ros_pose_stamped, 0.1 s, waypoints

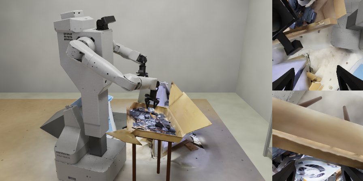R 432 181 61, -8 -27 -96, 71 66 -24, 67. L 310 288 236, 7 -40 -91, -98 -18 0, 63. Camera 961 -1655 914, -32 88 -34, 94 34 0
right_pose: {position: {x: 0.4315, y: 0.1812, z: 0.0608}, orientation: {x: 0.387, y: 0.911, z: -0.141, w: 0.016}}
right_gripper: {position: 0.0666}
left_pose: {position: {x: 0.3101, y: 0.2877, z: 0.2364}, orientation: {x: 0.750, y: -0.628, z: 0.159, w: 0.132}}
left_gripper: {position: 0.0635}

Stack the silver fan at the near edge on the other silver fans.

right_pose: {position: {x: 0.4345, y: 0.1799, z: 0.0644}, orientation: {x: 0.386, y: 0.911, z: -0.142, w: 0.017}}
right_gripper: {position: 0.0565}
left_pose: {position: {x: 0.3101, y: 0.2878, z: 0.2365}, orientation: {x: 0.751, y: -0.627, z: 0.160, w: 0.131}}
left_gripper: {position: 0.0643}
